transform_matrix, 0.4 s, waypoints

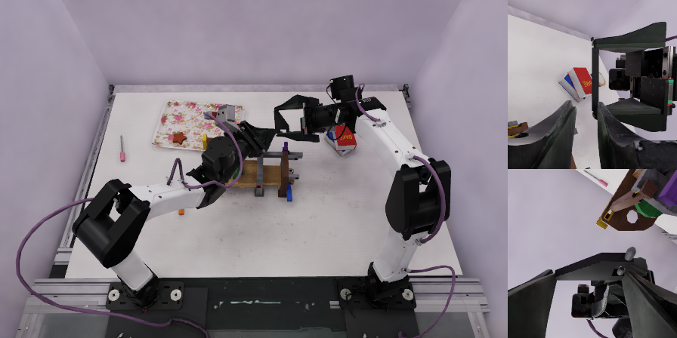R 404 -56 241, 29 77 -57, -85 -7 -52, 62. L 377 -19 233, 85 -52 2, -38 -59 71, 23. Camera -189 24 952, 53 -1 -85, 0 -100 0
right matrix: 0.435 -0.852 0.290 0.404 -0.640 -0.066 0.765 -0.056 -0.633 -0.519 -0.575 0.241; gripper: 0.062
left matrix: 0.363 -0.378 0.852 0.377 0.613 -0.591 -0.524 -0.019 0.702 0.712 0.018 0.233; gripper: 0.023

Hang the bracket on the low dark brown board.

right matrix: 0.443 -0.847 0.294 0.404 -0.640 -0.069 0.766 -0.056 -0.628 -0.527 -0.572 0.242; gripper: 0.021
left matrix: 0.345 -0.401 0.849 0.396 0.627 -0.575 -0.526 -0.029 0.699 0.713 0.053 0.250
